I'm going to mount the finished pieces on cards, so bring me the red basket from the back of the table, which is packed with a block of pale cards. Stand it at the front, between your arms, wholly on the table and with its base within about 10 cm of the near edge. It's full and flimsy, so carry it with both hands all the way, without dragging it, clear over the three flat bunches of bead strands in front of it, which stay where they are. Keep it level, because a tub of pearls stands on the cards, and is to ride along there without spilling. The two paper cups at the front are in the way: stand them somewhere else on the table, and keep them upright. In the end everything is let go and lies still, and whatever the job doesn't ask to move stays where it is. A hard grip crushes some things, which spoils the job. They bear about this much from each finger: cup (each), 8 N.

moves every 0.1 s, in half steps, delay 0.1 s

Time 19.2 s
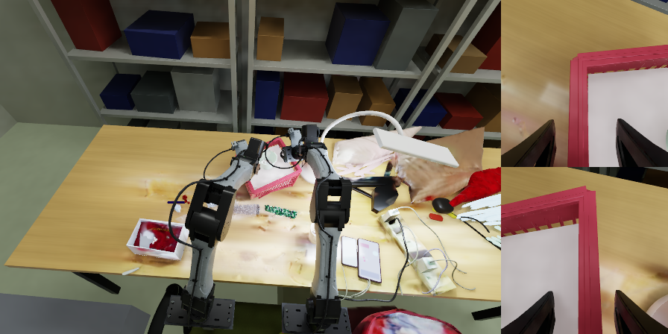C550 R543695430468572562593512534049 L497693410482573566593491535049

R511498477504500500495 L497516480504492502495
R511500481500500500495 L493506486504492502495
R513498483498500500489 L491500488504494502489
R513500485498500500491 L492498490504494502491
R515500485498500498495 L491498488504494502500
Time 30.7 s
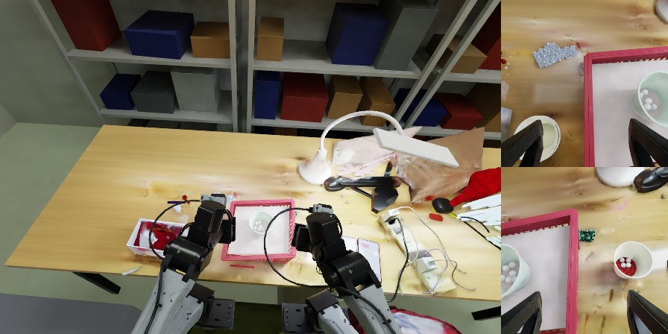C550 R546668328500570572599511489069 L482668334514570570599490491069

done
